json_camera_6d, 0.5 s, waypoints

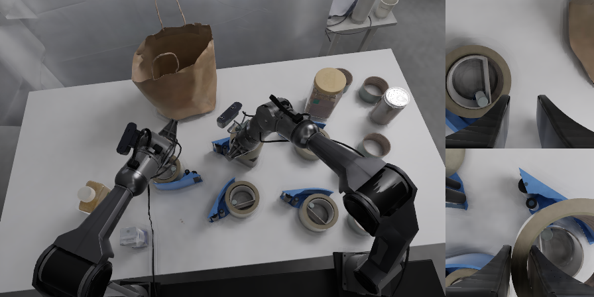R 43 -2 822, -31 33 89, 65 -61 45, 14. L -162 -2 802, -11 -2 99, 41 -91 3, 21. Camera 871, -6 -41 -91
{"right": {"position": [0.043, -0.002, 0.822], "rotation": [-0.694, -0.720, 0.026, 0.652, -0.612, 0.448], "gripper": 0.014}, "left": {"position": [-0.162, -0.002, 0.802], "rotation": [-0.906, -0.411, -0.104, 0.410, -0.912, 0.029], "gripper": 0.021}}

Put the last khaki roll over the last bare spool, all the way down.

{"right": {"position": [0.049, 0.009, 0.826], "rotation": [-0.685, -0.727, 0.042, 0.657, -0.593, 0.465], "gripper": 0.000}, "left": {"position": [-0.162, -0.002, 0.802], "rotation": [-0.906, -0.411, -0.104, 0.410, -0.911, 0.030], "gripper": 0.020}}
